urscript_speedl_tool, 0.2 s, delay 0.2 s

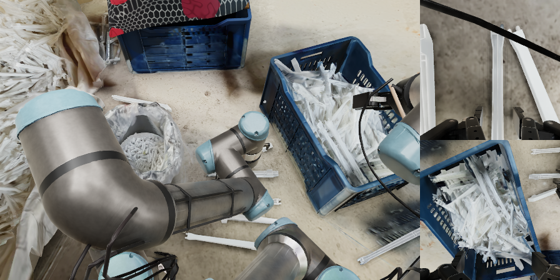R 368 551 380, 5 88 47, -100 2 5, 88. L 108 945 381, 0 100 0, 2 0 100, 44. Camera 963, 0 88 47, 100 0 0

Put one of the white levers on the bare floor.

speedl(in_tool([0.000, 0.000, 0.000, 0.00, 0.00, 0.00]), a=5) # right
rq_move(0) # right
speedl(in_tool([0.001, 0.001, 0.002, 0.00, 0.00, 0.00]), a=5) # left
rq_move(255) # left
